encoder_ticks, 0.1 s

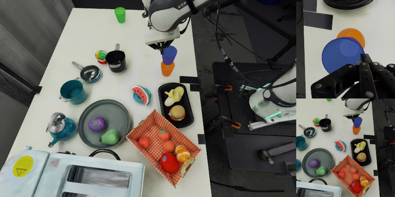R joints 6 21 -29 -115 8 124 56, 510 -213 178, -18 0 -98, 98 12 -18, 3. Camera 551 340 746, 2 -45 -89, -100 -5 0
2118,2285,1718,736,2134,3455,2690,3

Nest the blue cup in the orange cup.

2113,2303,1730,701,2156,3531,2681,0
